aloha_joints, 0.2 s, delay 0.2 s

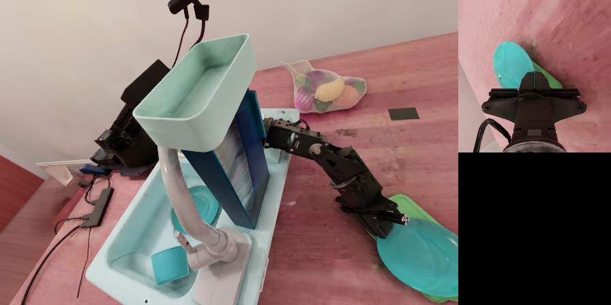R joints -14 60 -43 -31 36 -45, 547 -190 23, 52 -45 -72, -55 46 -69, 4. Camera 440 -325 378, -32 62 -72, 94 15 -29
[-0.248, 1.051, -0.757, -0.536, 0.637, -0.783, 0.07]

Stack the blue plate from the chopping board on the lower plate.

[-0.230, 0.953, -0.674, -0.570, 0.615, -0.753, 0.01]
